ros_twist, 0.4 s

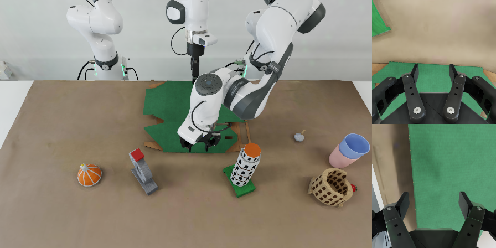R 240 37 93, 34 -1 -94, 94 -2 34, 75. L 586 39 77, -2 -2 -100, 5 -100 2, 59. Camera 1045 -31 878, -58 3 -81, 2 100 2

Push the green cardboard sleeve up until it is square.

right_twist: {linear: {x: 0.000, y: 0.000, z: 0.001}, angular: {x: 0.00, y: 0.00, z: 0.00}}
right_gripper: {position: 0.075}
left_twist: {linear: {x: -0.003, y: -0.007, z: -0.020}, angular: {x: 0.00, y: 0.02, z: -0.02}}
left_gripper: {position: 0.060}
